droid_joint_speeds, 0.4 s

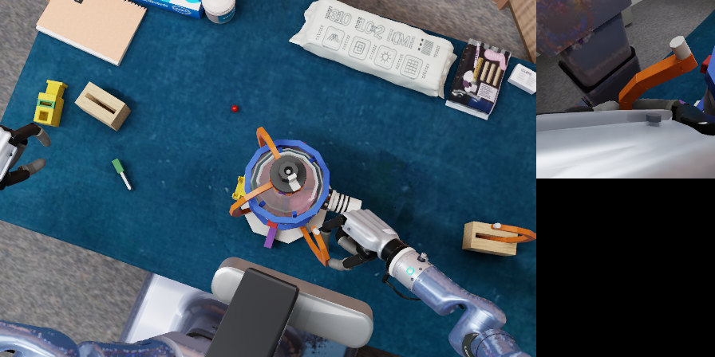R joints 66 -53 -9 -97 -114 43 78, 298 -111 189, -72 52 -47, 66 71 -24, 12, tips -22 90 130, -27 120 130, -29 84 76, -47 87 73, -63 88 64. L joints -12 -37 18 -108 90 99 -20, 288 420 311, 33 -65 -69, 91 3 41, 23, tips 32 86 132, 37 129 131, 36 85 76, 53 87 71, 71 91 66. Camera 214 -22 1363, 16 6 -99, 35 -94 0

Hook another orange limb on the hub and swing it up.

[0.90, -0.02, -0.43, 0.31, -0.40, -0.10, 1.26, 1.00, 0.000, 0.000, 0.000, 0.000, 0.000, 0.000, 0.000, 0.000, 0.000, 0.000, 0.000, 0.000, 0.000, 0.000, 0.000, 0.00, 0.00, 0.00, 0.00, 0.00, 0.00, 0.00, 0.71, 0.000, 0.000, 0.000, 0.000, 0.000, 0.000, 0.000, 0.000, 0.000, 0.000, 0.000, 0.000, 0.000, 0.000, 0.000]
